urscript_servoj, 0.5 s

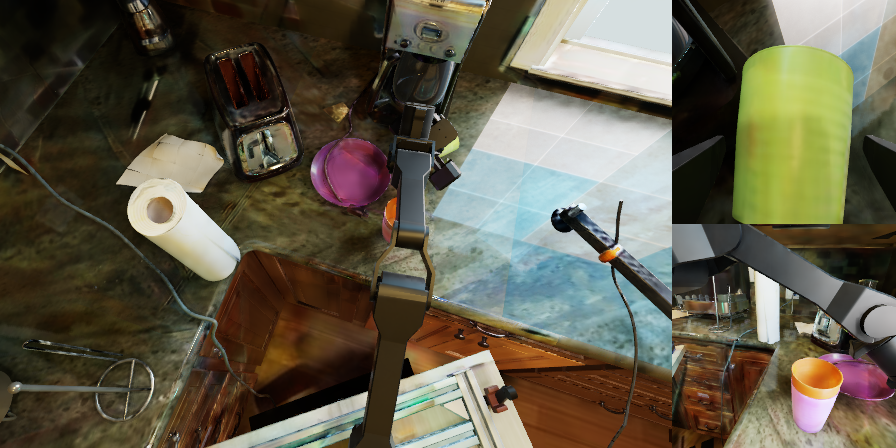R joints -27 154 128 -16 22 38, 568 -364 37, 44 -65 -62, -90 -36 -25, 86. Camera 149 2 758, 38 -11 -92, -29 -96 0
servoj([-0.4725, 2.6909, 2.2374, -0.2852, 0.3924, 0.6645])
rq_move(0)

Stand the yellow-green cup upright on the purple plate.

servoj([-0.4763, 2.7235, 2.2720, -0.2829, 0.3856, 0.6583])
